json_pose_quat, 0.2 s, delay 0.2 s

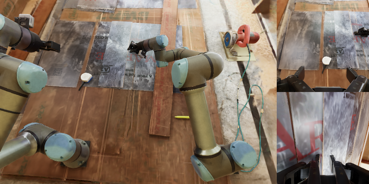R 739 146 25, 31 72 -62, 4 64 77, 24. L 373 456 424, 48 -1 -88, -2 -100 -1, 88. Camera -120 36 992, 46 3 -88, 4 -100 -1
{"right": {"position": [0.739, 0.146, 0.025], "rotation": [0.134, 0.083, 0.896, 0.415], "gripper": 0.024}, "left": {"position": [0.373, 0.456, 0.424], "rotation": [0.000, -0.969, 0.013, -0.249], "gripper": 0.088}}

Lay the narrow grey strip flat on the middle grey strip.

{"right": {"position": [0.739, 0.135, 0.050], "rotation": [0.135, 0.082, 0.896, 0.416]}, "left": {"rotation": [0.001, -0.968, 0.013, -0.249], "gripper": 0.087}}
